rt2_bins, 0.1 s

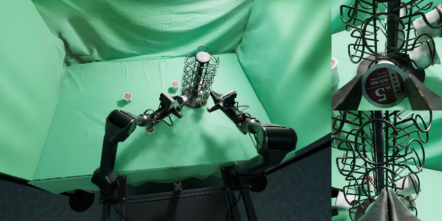R 363 -218 178, 88 45 -16, 45 -89 0, 0. L 397 -64 76, 61 -77 -18, -78 -62 2, 49. Camera -163 46 991, 48 -3 -87, -8 -100 -1

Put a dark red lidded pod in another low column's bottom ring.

0 128 128 128 128 128 128 255 131 127 127 128 128 126 143
